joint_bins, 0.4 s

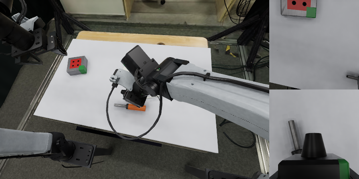R joints 55 111 83 -35 -11 -20, 242 93 93, 10 48 -87, 98 -20 0, 52. L joints 17 88 91 -82 7 -7, 290 376 220, 21 -7 -97, 38 -92 15, 98. Camera 53 1 551, 41 16 -90, 18 -98 -9

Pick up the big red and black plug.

136 174 199 104 134 138 29 133 140 126 129 132 117 255
